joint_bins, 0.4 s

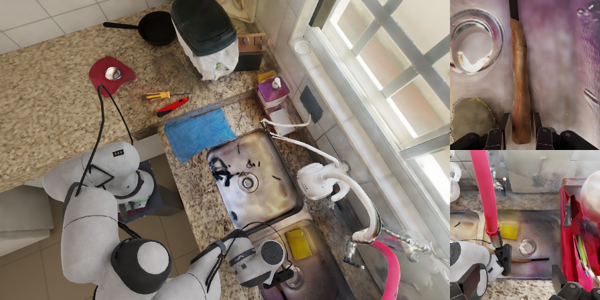R joints -4 -63 -7 -161 -1 127 -9, 355 -330 394, 49 2 -87, 1 -100 -2, 88. L joints 91 -63 -141 -102 -85 143 94, 400 -220 -110, 2 -24 -97, -100 1 -2, 31. Camera 296 9 978, 11 27 -95, 92 -39 0

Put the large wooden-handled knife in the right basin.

128 128 128 128 128 128 128 254 128 128 128 128 127 128 129 91
